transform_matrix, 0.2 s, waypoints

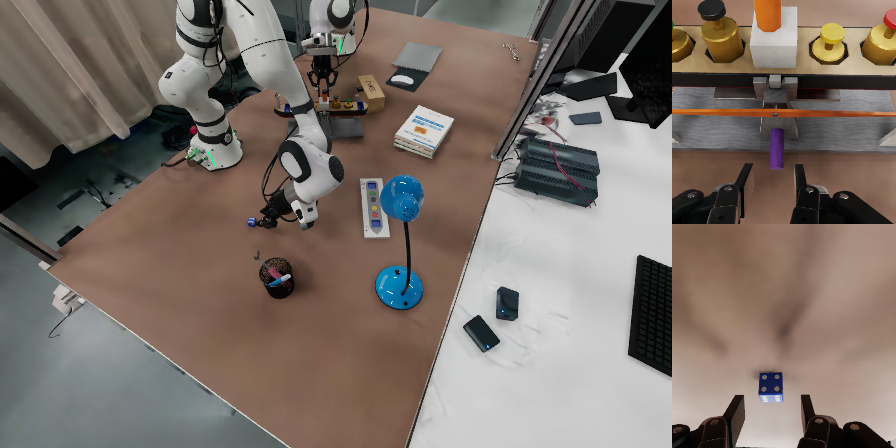R 347 -735 50, -66 -27 -70, 38 -93 1, 49. L 213 -82 106, 30 -50 -81, -86 -52 0, 36. Camera 856 -1152 849, -28 52 -81, 88 47 -1
right matrix: 0.650 0.378 -0.659 0.347 0.260 -0.926 -0.274 -0.735 -0.714 0.007 -0.700 0.050; gripper: 0.049
left matrix: 0.421 -0.856 0.301 0.213 -0.695 -0.517 -0.500 -0.082 0.584 0.001 -0.812 0.106; gripper: 0.036

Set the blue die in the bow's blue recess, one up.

right matrix: 0.654 0.379 -0.655 0.315 0.263 -0.925 -0.273 -0.744 -0.709 0.006 -0.705 0.022; gripper: 0.048
left matrix: 0.421 -0.855 0.302 0.214 -0.695 -0.518 -0.498 -0.081 0.583 0.000 -0.813 0.107
